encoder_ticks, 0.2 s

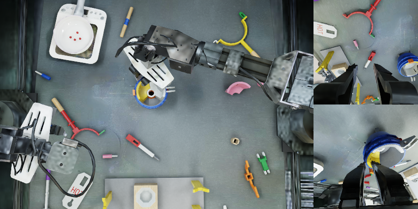R joints -21 33 -22 16 75 115, 119 49 92, -23 14 -96, -74 -67 8, 11. L joints -9 -31 28 -2 77 5, -43 227 233, -8 -25 -96, 96 -28 -1, 24. Camera 0 7 849, 7 0 -100, 0 -100 0
1813,2420,1798,2231,2906,3356,11,1941,1693,2362,2030,2924,2110,24

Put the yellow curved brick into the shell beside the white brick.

1804,2403,1781,2226,2945,3361,11,1941,1693,2362,2030,2924,2110,25
